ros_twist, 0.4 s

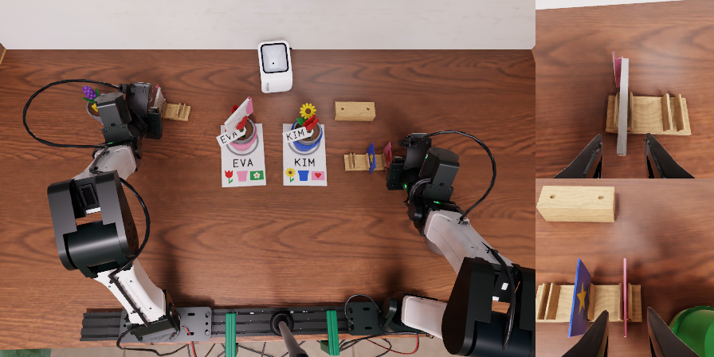R 365 -301 96, 74 0 -67, 1 -100 1, 24. L 511 315 83, 76 -11 -64, -14 -99 1, 27. Camera 32 51 926, 33 -3 -94, -2 -100 3

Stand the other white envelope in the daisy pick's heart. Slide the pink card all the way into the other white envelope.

right_twist: {linear: {x: 0.012, y: 0.000, z: -0.029}, angular: {x: 0.00, y: 0.00, z: 0.01}}
right_gripper: {position: 0.024}
left_twist: {linear: {x: 0.013, y: 0.000, z: -0.024}, angular: {x: -0.01, y: 0.00, z: -0.01}}
left_gripper: {position: 0.028}
